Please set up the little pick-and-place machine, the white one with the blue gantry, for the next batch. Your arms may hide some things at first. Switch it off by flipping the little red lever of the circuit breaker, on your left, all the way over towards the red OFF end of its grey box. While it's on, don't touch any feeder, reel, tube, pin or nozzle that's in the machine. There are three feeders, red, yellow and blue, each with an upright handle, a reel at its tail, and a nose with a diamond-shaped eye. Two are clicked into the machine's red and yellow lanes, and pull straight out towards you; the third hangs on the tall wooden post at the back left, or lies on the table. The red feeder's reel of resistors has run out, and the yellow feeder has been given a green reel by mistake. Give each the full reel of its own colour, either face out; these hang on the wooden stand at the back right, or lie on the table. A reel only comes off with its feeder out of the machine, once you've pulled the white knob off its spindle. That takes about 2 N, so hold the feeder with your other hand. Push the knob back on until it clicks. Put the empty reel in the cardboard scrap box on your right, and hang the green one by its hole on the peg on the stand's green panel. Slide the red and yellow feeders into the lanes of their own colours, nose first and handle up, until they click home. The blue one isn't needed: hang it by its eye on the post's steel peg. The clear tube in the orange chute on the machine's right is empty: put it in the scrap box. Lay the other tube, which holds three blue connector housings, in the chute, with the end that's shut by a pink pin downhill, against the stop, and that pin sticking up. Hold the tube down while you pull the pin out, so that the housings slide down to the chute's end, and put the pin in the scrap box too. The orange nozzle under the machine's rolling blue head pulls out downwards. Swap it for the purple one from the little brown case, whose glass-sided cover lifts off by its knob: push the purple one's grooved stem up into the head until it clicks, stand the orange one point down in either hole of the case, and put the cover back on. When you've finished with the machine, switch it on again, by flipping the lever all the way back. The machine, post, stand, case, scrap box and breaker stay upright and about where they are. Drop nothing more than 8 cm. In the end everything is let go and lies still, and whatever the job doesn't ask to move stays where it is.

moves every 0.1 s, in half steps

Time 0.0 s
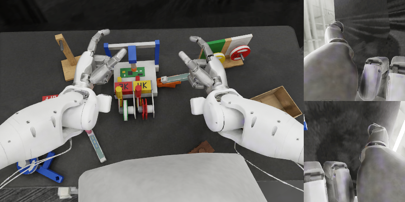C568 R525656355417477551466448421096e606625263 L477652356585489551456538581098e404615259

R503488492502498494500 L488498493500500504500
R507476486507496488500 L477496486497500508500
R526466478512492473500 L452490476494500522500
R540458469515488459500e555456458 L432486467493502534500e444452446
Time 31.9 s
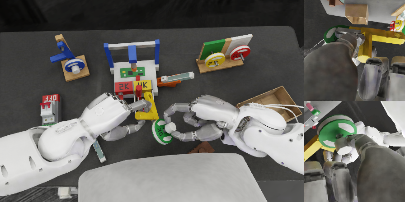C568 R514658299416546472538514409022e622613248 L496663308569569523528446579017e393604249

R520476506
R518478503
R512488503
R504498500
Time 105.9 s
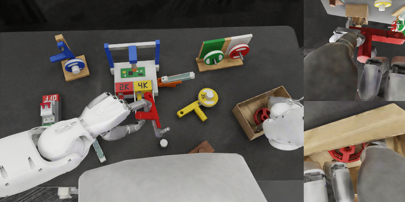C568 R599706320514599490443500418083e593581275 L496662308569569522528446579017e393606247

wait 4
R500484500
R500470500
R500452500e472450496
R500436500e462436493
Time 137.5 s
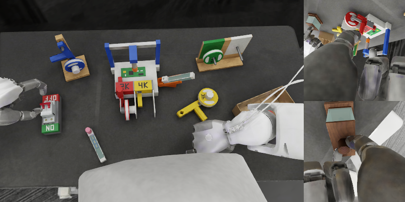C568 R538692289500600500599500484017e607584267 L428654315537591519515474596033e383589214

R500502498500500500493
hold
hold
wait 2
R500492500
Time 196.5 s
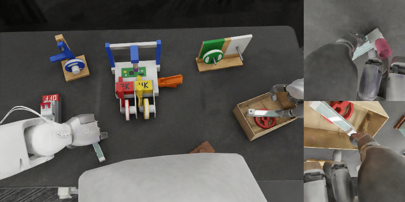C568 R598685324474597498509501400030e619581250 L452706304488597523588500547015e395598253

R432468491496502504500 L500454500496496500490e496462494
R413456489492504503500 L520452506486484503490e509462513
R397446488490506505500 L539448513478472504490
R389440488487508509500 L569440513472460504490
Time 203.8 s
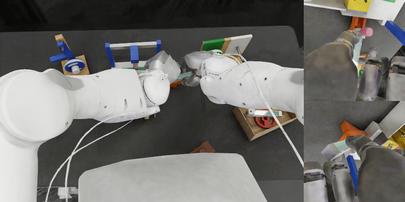C568 R528692353479598503490501401016e574587284 L511686351484590540552473581030e453588284

R500512500500500498490 L498512504e486524501
R496510500 L496514506
R494508500 L498512506
R498504500 L500508502
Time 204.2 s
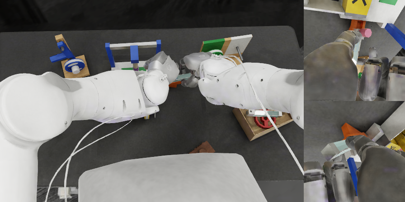C568 R528694353480598503490501401016e573588284 L510689352484590540551473581030e452592285

hold
hold
hold
L500510504
L499522508500502500500
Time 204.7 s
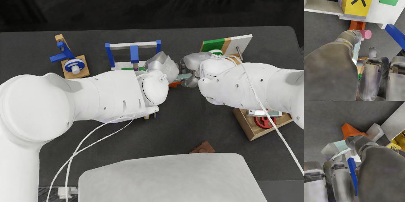C568 R528694353480598503490501401016e573588284 L510690353484590540552473581030e452593285

L497526508
L497526510
L497524508e492532497
L498520506e490530497
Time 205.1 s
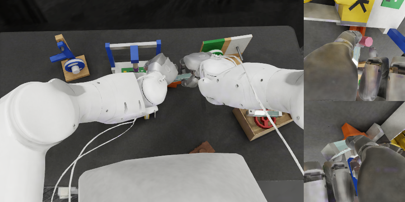C568 R528694353480598503490501401016e573588284 L510695355484590540552473581030e453599284

L496512504498500500475
L500502500498500500475
L500500500500500500495
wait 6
L498496500
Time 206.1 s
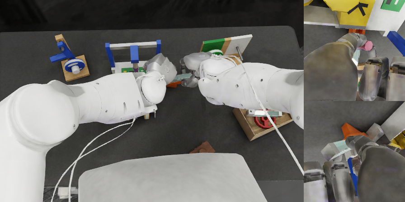C568 R528694353480598503490501401016e573588284 L509696355484590540552473581013e452600284

L494490500
L488484501
L486478501
L486478501
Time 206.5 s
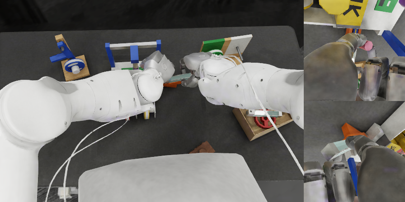C568 R528694353480598503490501401016e573588284 L507692355484590540552473581013e449597284

L486480503e474492498
L492490501e480500498
L496498500
hold
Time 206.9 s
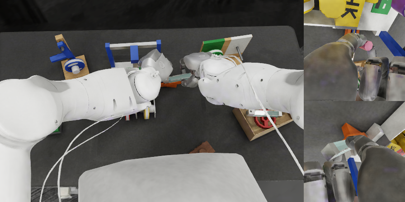C568 R528694353480598503490501401016e573588284 L506691355484590540552473581013e446596284

hold
hold
R498502500500500500519 L501492492500500498490
R498502500500500500519 L504486480500502496490
R502488498500500500513 L507472462501508486490
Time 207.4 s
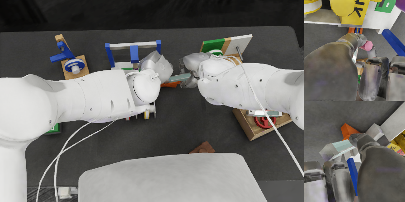C568 R528694353479598503490501401029e573588284 L507688351488591540553472580013e443594284

R506472500 L510460447502514478490
R510460501 L509446431503522462490
R512454497498502502500 L511438415502530448490
R507448481491508511500 L503436410500530446490
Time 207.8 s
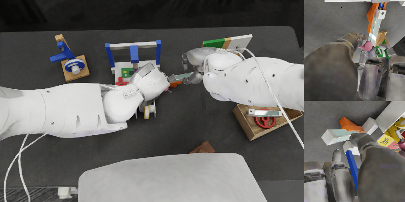C568 R529685351477597501489499401030e577581281 L510677334525588540556453569013e427589279

R499444464487512519500 L501436410500528446490
R490430445478516530500 L498442422499522456490
R481416428471518538500 L497452434498516468490e439516461
R478416420469516542505 L500460446498510480490e452512466
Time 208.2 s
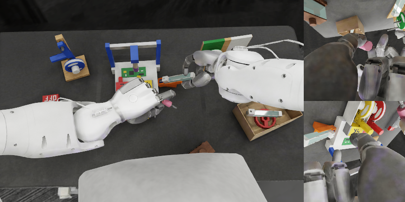C568 R526669338453588488480476405031e590573273 L510665318556576533549438561013e412590271

R476418414466514546505 L497470456497504488490
R480438416471510540500 L498478472
R484454423475508532500 L499486484
R485474435482504521500 L501492492
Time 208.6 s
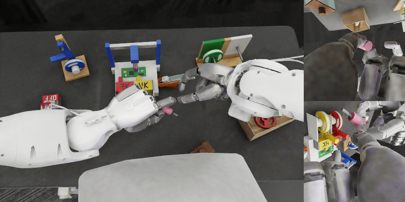C568 R521656320430568476484452414034e604572263 L510660312559574531548436561013e408590268

R488488445491502513500 Le489512491
R491498463496502506500 Le489514491
R492506479
R497504490
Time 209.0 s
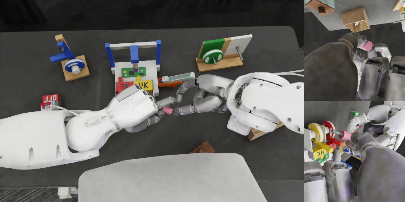C568 R519656313427564474485449415034e607572261 L510660312559574532547436561013e407591267

hold
hold
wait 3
R490508499502500504500
R480516496503502510500
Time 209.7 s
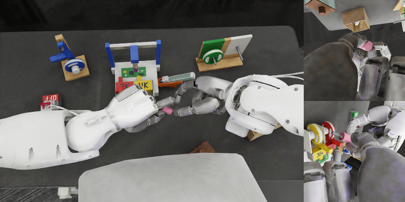C568 R517657312426562475486449415034e607573262 L510660312559574532547436561013e407591267

R476518494501502508500
R477518492
R481516493
R482514495
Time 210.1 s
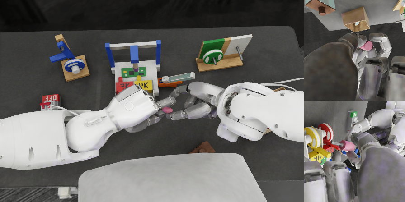C568 R513661311424561476487449415034e605576265 L510660312559574532547436561013e407591267

R490506497500500502471
R498500500500500500471
R500500500500500500493
hold
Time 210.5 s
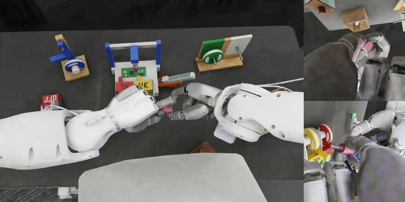C568 R512661311424560476487449415013e604576266 L510660312559574532547436561013e407591267

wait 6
L498500500500500500526
L498500500500500500526
L500500500500500500517
hold
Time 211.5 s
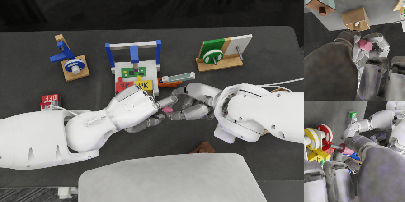C568 R512661311424560476487449415013e604576266 L510660312559574532548436561034e407591266

hold
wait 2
L492490495
L485480491
L475470488
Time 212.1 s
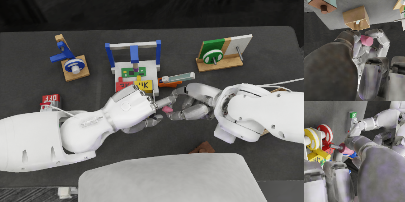C568 R512661311424560476487449415013e604576266 L508657310559574531548436561034e404590264

L471464486
R514504501502498494490 L460474493496494500500
R528506504505498490490 L452484498492490499500
R554510506508496477490 L428494503486488499500
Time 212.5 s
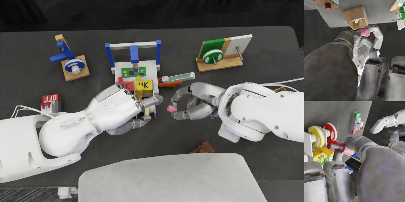C568 R517663312429566477485453413013e605574264 L498653309558576530545439566034e396587254

R576516508513494463490 L405500509482484499500
R597522511518492447490 L385502511480478498500
R617526515523492438490 L373504512478476500500
R623526517522492442490 L369504514478476504500
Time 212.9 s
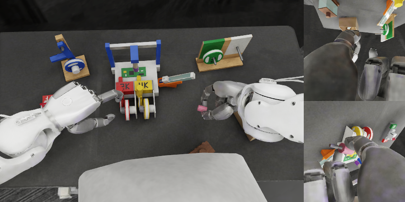C568 R540668314463592485475475407013e602564260 L473654311553581526534452581034e387587235

R625526518520494447490 L369502514479476506500
R627526518515498457490 L373502512481476507500
R627524518513498465490e474476500 L377502513481476509500
R619522517510500475490e480484502 L391502512483480509500
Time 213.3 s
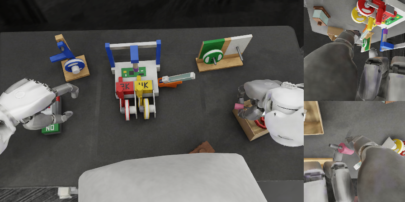C568 R568674318493600496472494404013e598558259 L446654314543588522521466592034e383591218

R609520516509500483490 L405502511487484507500
R591518513507500490490 L425500508492490505500
R573516510502500494490 L441500506494494504500
R554516508 L460500505496496502500
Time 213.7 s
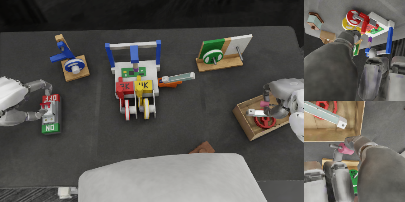C568 R586677321500600500472500404013e599559259 L431655315538590519516473595034e383593214

R536518505 L476500502498496502500
R518526501 L488500501
R504536500 L496500502
R500552500
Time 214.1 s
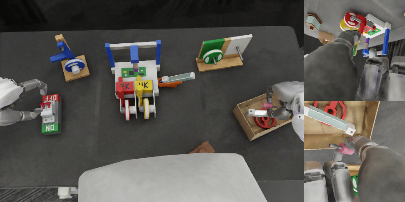C568 R591683322500600500472500404013e601564261 L428655315537591519515474595034e383593213

R500564500
R500556498
R498542498
R498530500
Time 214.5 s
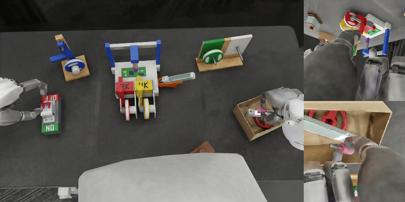C568 R591694322500600500472500404013e601573267 L428655315537591519515474595034e383593213

R500522498
R500512500500500500518
R500504500500500500518
R500500500500500500512
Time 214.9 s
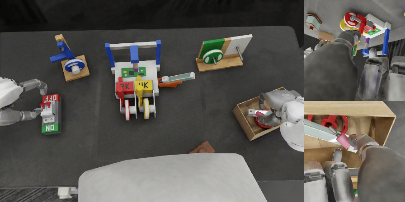C568 R591697322500600500472500404024e601575268 L428655315537591519515474595034e383593213

hold
hold
hold
hold
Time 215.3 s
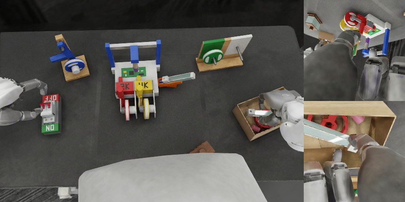C568 R591697322500600500472500404025e601575268 L428655315537591519515474595034e383593213

hold
hold
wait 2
R500488500 L494514506498498502500
R500474500 L487526511496494504500
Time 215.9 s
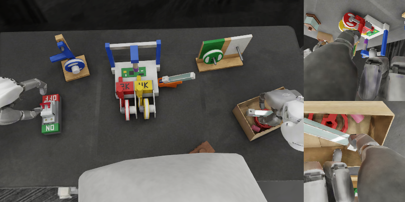C568 R591695322500600500471500404025e601573267 L427657317536591519513475596034e383592215

R498456500 L474550520489486511512
R498442500 L462572529485478519512
R500440502502498502500 L460582531482476527515
R500442502504496504500 L458586531478476530511
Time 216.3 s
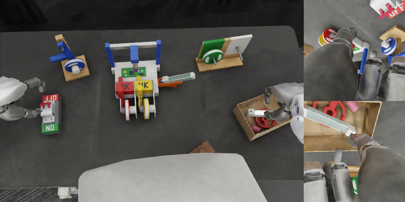C568 R591685322500600500472500404025e601566262 L420670322521597514501486599049e384589225

R488446501507484511500 L466572523478480526505
R476446500513474517500 L475558518482484525500
R462436503518464523500 L485542511487488517500
R452426504520454528500 L496530502491492511500
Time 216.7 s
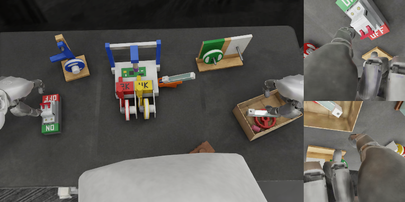C568 R584670322483598509495509400025e606560252 L413683326502600501488499599054e388587239

R454432504520456526500 L498516498496496506500
R459440507518462523500 L500504498
R468454504515470517500e509502489
R476464502513476513500e504502496
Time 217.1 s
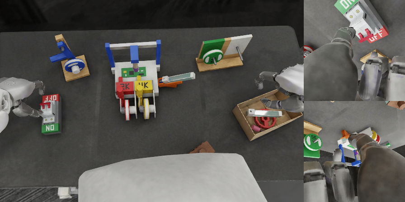C568 R575658323465593514520522404025e611560246 L413684326500600500487500599054e389587241

R484476503507482509500
R488484503506488506500
R494492502502496504500
hold
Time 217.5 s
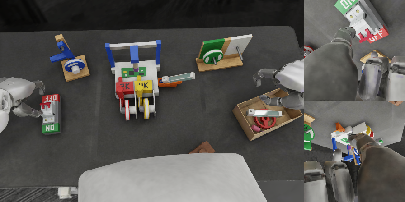C568 R573655323460591514525526407025e612561246 L413684326500600500487500599054e389587241

hold
hold
L500514494
L503526490
L503528486
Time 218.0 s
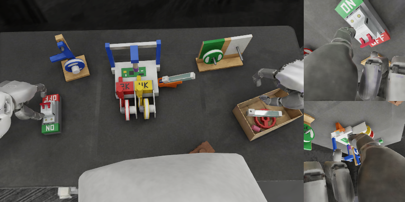C568 R573655323460591514525526407025e612561246 L414688325501600500488500599054e389588242

L501526484
L501514486
L503502486
L501496488
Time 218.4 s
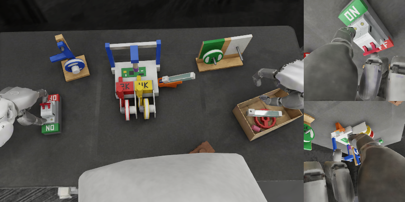C568 R573655323460591514525526407025e612561246 L414690322501600500488500599054e388589240

L501492488
L501494486
L499496484
L499500484
